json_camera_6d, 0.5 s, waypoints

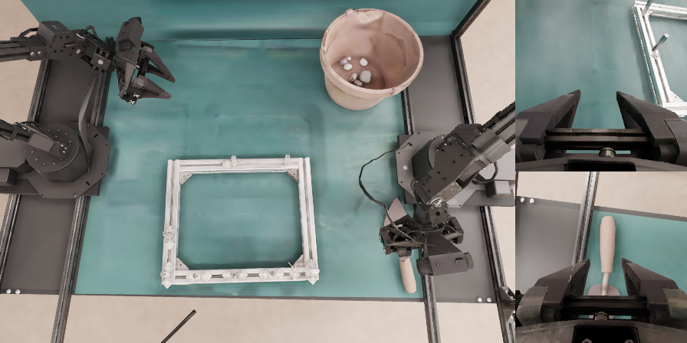R 342 185 789, 18 71 68, -98 17 8, 41. L -215 -207 875, 80 32 50, -6 88 -47, 45. Camera 895, 1 -31 -95
{"right": {"position": [0.342, 0.185, 0.789], "rotation": [0.060, 0.684, -0.727, -0.982, 0.170, 0.079], "gripper": 0.041}, "left": {"position": [-0.215, -0.207, 0.875], "rotation": [0.591, -0.349, -0.727, -0.060, 0.880, -0.472], "gripper": 0.045}}

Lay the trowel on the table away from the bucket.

{"right": {"position": [0.331, 0.176, 0.762], "rotation": [0.066, 0.675, -0.735, -0.984, 0.167, 0.064], "gripper": 0.042}, "left": {"position": [-0.215, -0.207, 0.875], "rotation": [0.591, -0.349, -0.727, -0.060, 0.880, -0.471], "gripper": 0.046}}
